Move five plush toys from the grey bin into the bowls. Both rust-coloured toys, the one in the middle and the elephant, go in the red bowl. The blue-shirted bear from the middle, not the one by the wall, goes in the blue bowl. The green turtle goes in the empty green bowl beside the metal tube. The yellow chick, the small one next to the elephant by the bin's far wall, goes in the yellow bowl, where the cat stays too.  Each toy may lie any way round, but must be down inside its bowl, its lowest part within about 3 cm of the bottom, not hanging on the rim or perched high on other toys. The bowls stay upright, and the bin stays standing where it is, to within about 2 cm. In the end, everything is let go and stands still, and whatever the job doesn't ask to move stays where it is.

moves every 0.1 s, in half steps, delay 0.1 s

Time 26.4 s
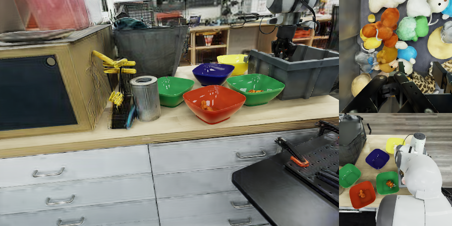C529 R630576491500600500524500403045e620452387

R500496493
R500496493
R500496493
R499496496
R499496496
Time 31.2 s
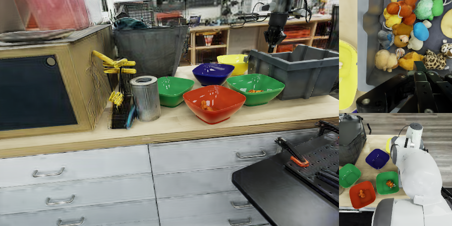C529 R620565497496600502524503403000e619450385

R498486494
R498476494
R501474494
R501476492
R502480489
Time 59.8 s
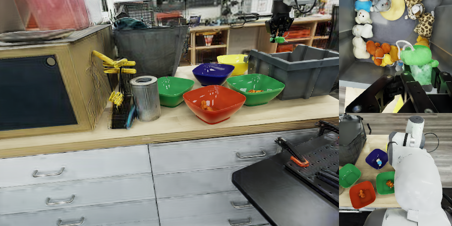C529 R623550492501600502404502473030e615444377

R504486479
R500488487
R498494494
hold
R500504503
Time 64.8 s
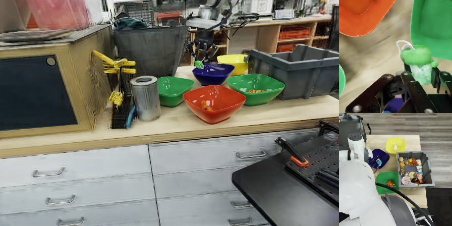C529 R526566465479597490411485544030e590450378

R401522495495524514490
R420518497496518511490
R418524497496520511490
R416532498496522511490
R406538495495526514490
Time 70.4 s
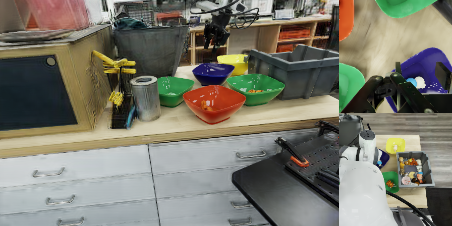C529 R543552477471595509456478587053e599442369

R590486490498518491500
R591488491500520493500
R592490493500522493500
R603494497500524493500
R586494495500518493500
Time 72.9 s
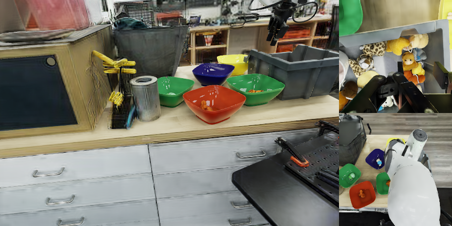C529 R618551491488596524504476597048e613439369

R583514497500520493500
R584520499500522493500
R592524503500526493500
R576520501498522494500
R566536508499518496500
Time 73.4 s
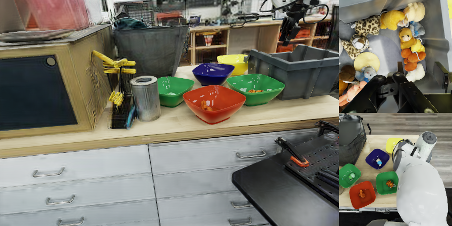C529 R634554492493596526515475596048e615441372

R558550517499516496500
R556564525500516497500
R544556525499512498500
R529556526499506498500
R514550525
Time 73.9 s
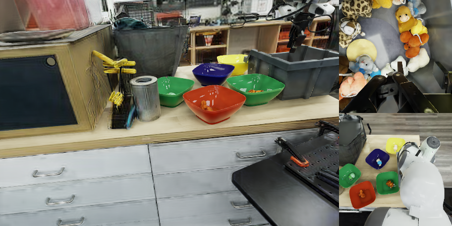C529 R643563494497596526522475594048e615445378

R505544524
R503540520
R505532516
R505526514
R505520514
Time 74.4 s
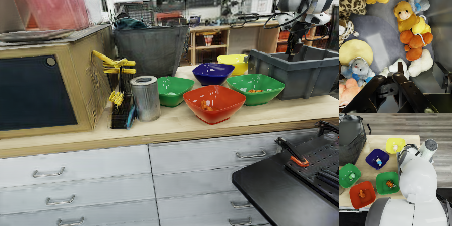C529 R643571496497596526522475594048e615449384

R504516512
R504516512
R503516510
R504514509
R503508508
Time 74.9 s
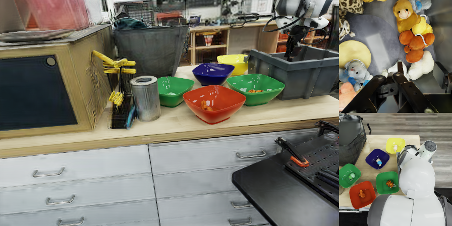C529 R643574497497596526522475594048e615451386

R505502506
R504498505
R502498503
R502498503
hold
hold
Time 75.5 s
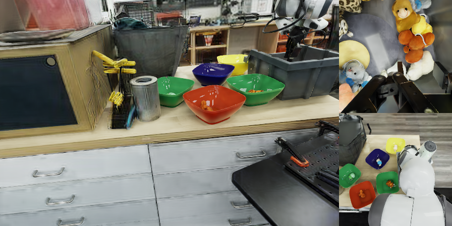C529 R644575498497596526522475594048e615452387

hold
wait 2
R499530508504496499500
R498558517509490498500
R499570518509488498500
R502580519505490496500
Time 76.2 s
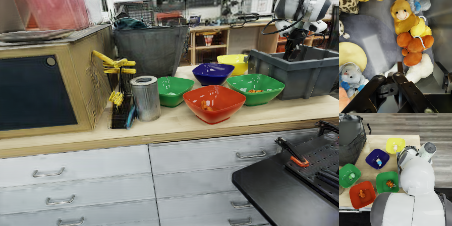C529 R643580500496595530519472594048e616454389

R502578523503494498500
R500564527
R498552527
R500536523
R500526520
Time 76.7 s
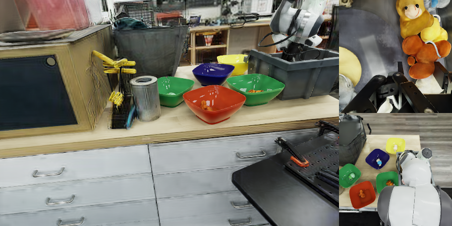C529 R643592502496595530516471594048e618462395

R501518514
R500512510
R499510508
R499506506
R499504506
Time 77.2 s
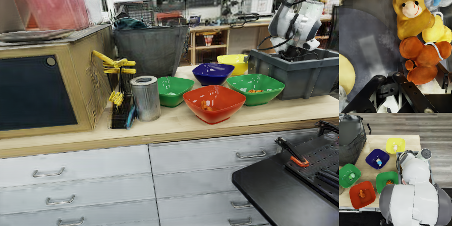C529 R643595504496595530516471594048e618464398

R499502506
R500502503
hold
R500502503502500499460
R500500503502500499460
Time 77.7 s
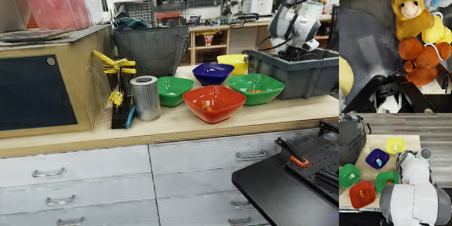C529 R643596504496595531516470594045e618465398

R500500500502500499460
R500500500500500500464
R500500500500500500467
R499500498500500500468
R499500498500500500468
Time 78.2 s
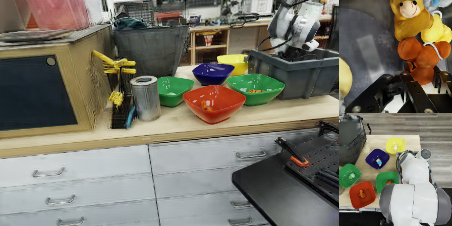C529 R643596505496595531516470594032e618464397

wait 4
R501474492
R502448483
R502406469
R501368452
R483346438
R463338428494498502490
R463382430491500502490
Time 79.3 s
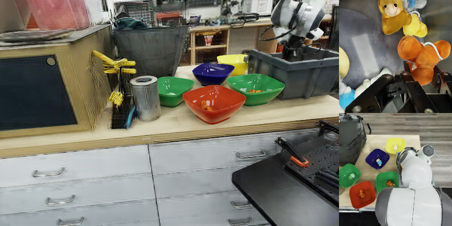C529 R643577505497594535514466593032e616456390

R450392430490502503490
R445396431490502503490
R438384434490504503490
R432370436491504502490
R451402442491504502490
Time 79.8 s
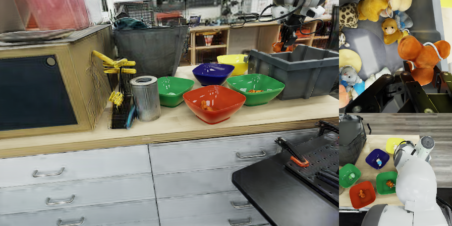C529 R633556500497594534514466593032e614444377

R472440446491504502490
R495478451491504502490
R507500457490506500490
R508506464492504499490
R504502469492504499490
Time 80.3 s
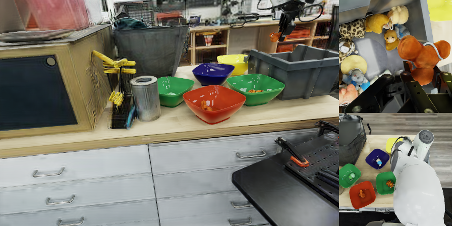C529 R629549497496594533514468594032e614440370

R501496474494504499490
R498492481
R497492490
R498494494
hold
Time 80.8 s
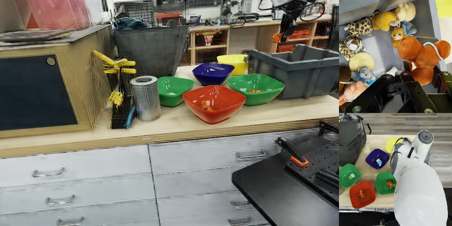C529 R629548493496595531516470594031e614439368

hold
R501502504
R501502504
R501502504
R501502504
R501502504
R501502504
R501502504
R502502506
R479502486499496498490
R456502465496492498490
R435502447494490499490
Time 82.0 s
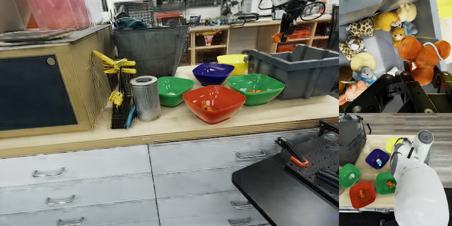C529 R628549492497595530514471595031e614438367

R439498446496490501490
R437492437496490501490
R438488431496490501490
R432488423494490499490
R441488432494492502490
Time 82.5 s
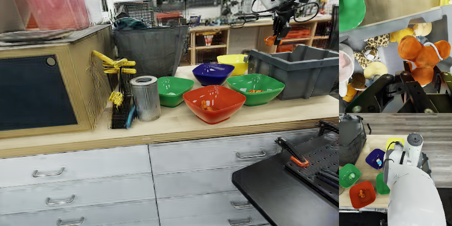C529 R617550485498596527508473596031e614436363

R437492430494490502490
R434494429494490502490
R428496424493488500490
R439496436496492501490
R438498434496490501490
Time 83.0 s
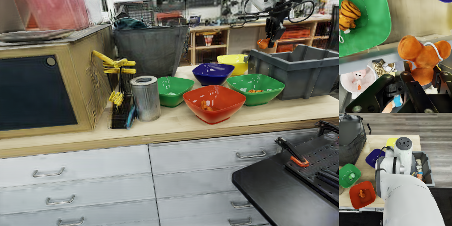C529 R604550473497597522500478597031e615433355

R438500431494490502490
R432504426493488500490
R443502438496492501490
R440504437496492501490
R441508435494490499490
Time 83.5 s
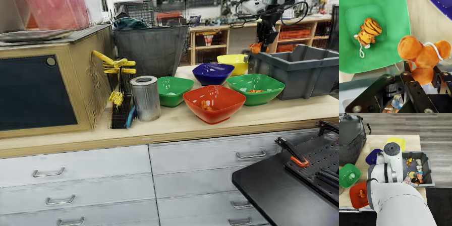C529 R592552463497598519494481598031e615432351

R434514429493488500490
R445510441494490499490
R445514441494490499490
R444516439494490499490
R438520434494490499490
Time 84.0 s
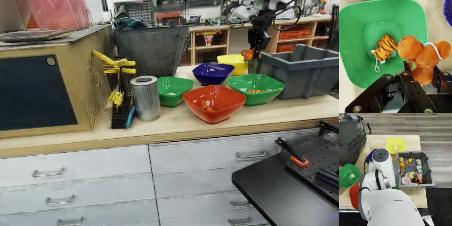C529 R581556454497599515487485598031e614431349

R448516444496492501490
R445516444496492501490
R445518444494490499490
R437522440494490499490
R447518450496492501490
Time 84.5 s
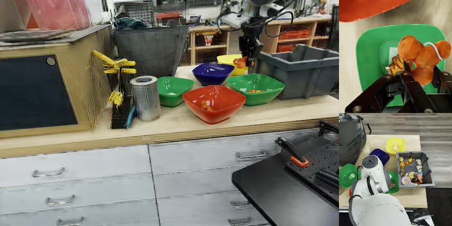C529 R570561443498599510481490598031e612431348

R446522448494492499490
R443526448494490499490
R435532444494490499490
R445530454494492499490
R443536455494492499490
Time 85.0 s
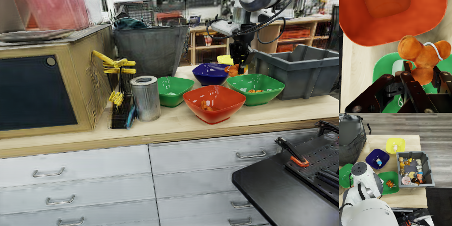C529 R559566433499600507474493596031e610432348

R442542456494490499490
R437550453493490500490
R444542462496492501490
R447556470497494502490
R451568475495496504490
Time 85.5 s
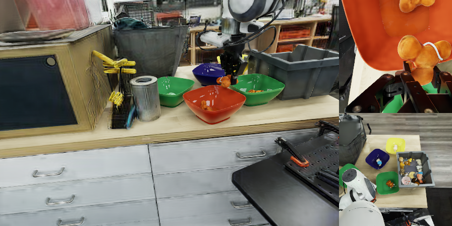C529 R551573424502600503467498594031e604433351

R451578475495496504490
R456570481
R463568490
R470562500499502506490
R474554505499504506490
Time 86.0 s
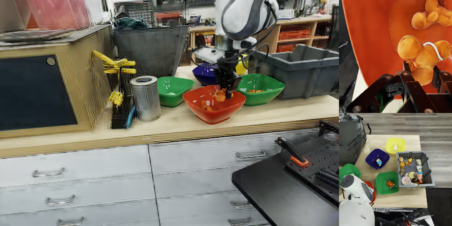C529 R547584419503600501464500593031e597436356

R476548508499504506490
R476542508502504506490
R476534508502504506490
R478530507502504506490
R478526507499502506490
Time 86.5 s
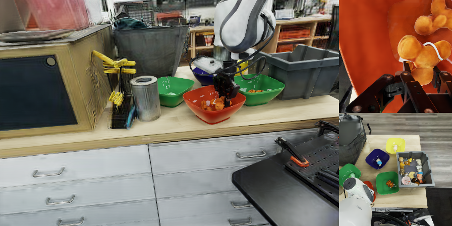C529 R546591419502600501464500593031e593439360

R478526507
R479526508499502506490
R480522507502502506490
R482516509502502506519
R483512508501502504519
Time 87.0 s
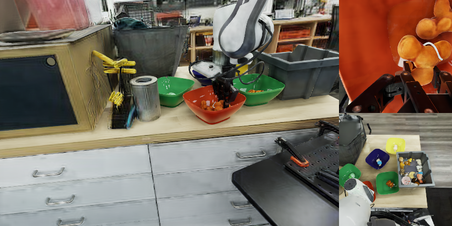C529 R545595419502600501464500593031e591441362

R483506508501502504519
R483506508501502504513
R483504508501504504500
R485506506
R490506503
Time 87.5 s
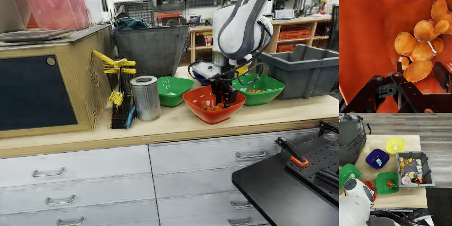C529 R544595420501600501465499594050e590441363

R494504502
hold
hold
hold
hold
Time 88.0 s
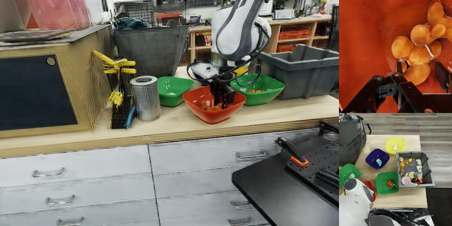C529 R543596420501600501466499594050e590441362

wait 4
R504452502
R508406504
R526370518502490499500
R550348530503482498500
R579354548506472495500
R603372560510466493500
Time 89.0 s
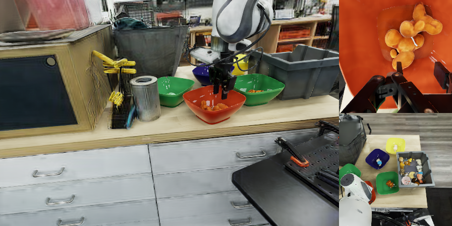C529 R544578426499600504459496591050e598436356

R616390568513462490500
R621402567512460489500
R611420557510464490500
R597432549509468488500
R588440544507470490500
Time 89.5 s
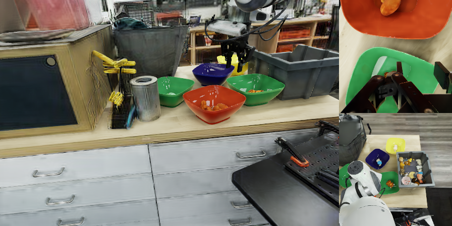C529 R561561441499599512440490579050e610432349

R566458528506478491500
R567462532506478491500
R570464540506478491500
R580462550507474490500
R567468539506480491500
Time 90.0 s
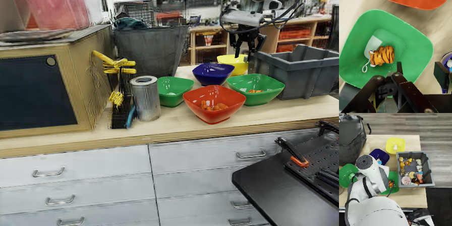C529 R572554449499599516428487569050e614431346

R571474544506480491500
R572478549507478490500
R579478558508474491500
R565484546507480492500
R566490551508480494500
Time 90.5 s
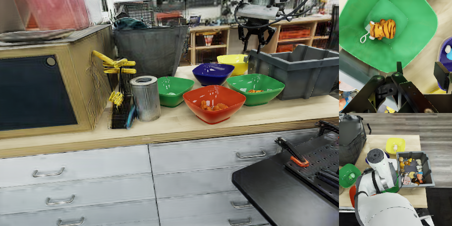C529 R583550458499598520419487558050e616431347

R565498556508478494500
R572502566508476494500
R558506554506482495500
R561508557506482495495
R563510560508480494495
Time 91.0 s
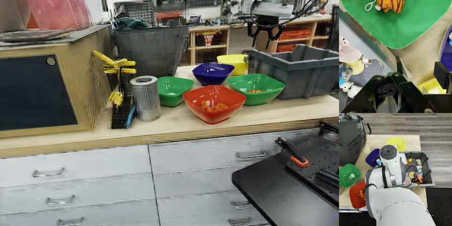C529 R594549467498597525412486546049e617431350

R572508569508476494500
R559508555505482494500
R564510555505482494500
R568512557506480495500
R577514562508476494500
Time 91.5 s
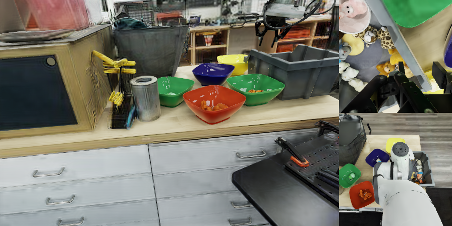C529 R605550476496596529407486533045e616433355

R566512551506482495500
R569514551507482492500
R570514553508480494500
R579516558508476494500
R563514547506482495500
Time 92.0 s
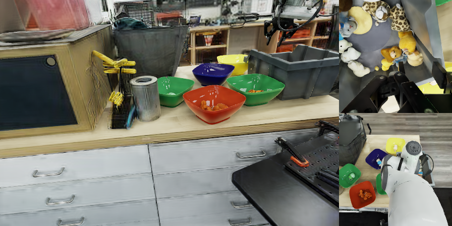C529 R617551484493594533403486520045e615435361

R561522551506480495500
R559528555508476494500
R565534563508472494500
R554530552506480495500
R545544553504486495500
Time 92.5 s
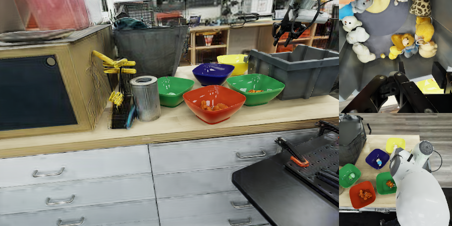C529 R629555492490593536401487506045e616439369

R535558556504488495500
R530568560503490498500
R527558552503492498500
R521558547
R511550542
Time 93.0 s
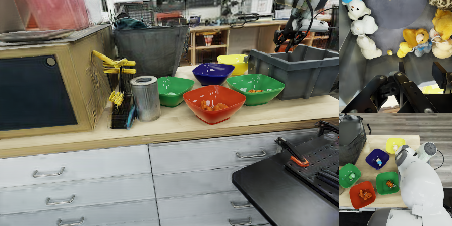C529 R634565499489593536401488500045e617445378

R505544536
R501540532
R503534528
R505528524
R507524522
